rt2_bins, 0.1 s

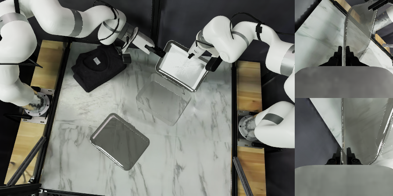R 281 -185 223, 21 15 -97, -88 47 -12, 11. L 285 -55 165, -21 -85 -49, -74 -19 64, 6. Camera -250 -28 1153, 30 2 -95, 11 -99 2

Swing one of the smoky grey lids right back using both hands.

0 130 127 125 130 131 128 242 129 127 126 129 133 130 250
